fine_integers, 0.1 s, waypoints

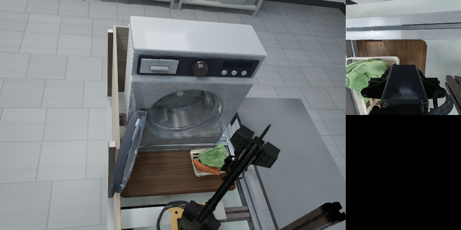R 196 -173 46, 21 -7 -98, -98 -1 -21, 24. Camera -207 245 927, 59 -22 -77, -12 -97 19
19591,-17294,4590,-21443,21346,-2984,2395

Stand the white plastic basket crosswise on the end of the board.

19100,-17036,7632,-21494,21178,-2959,2109
